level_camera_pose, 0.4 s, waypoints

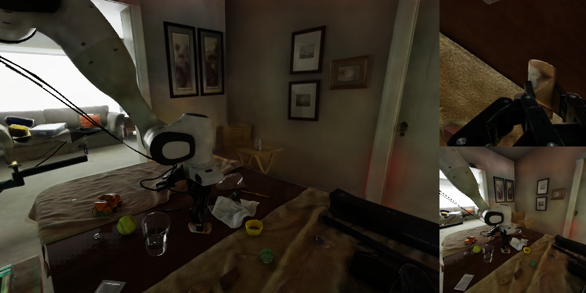R -66 410 585, 0 100 0, 18 0 98, 25. Camera 487, 0 26 97, 100 2 0
R484603396500600500518500598025

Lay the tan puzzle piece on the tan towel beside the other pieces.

R491603379500600500484500599000
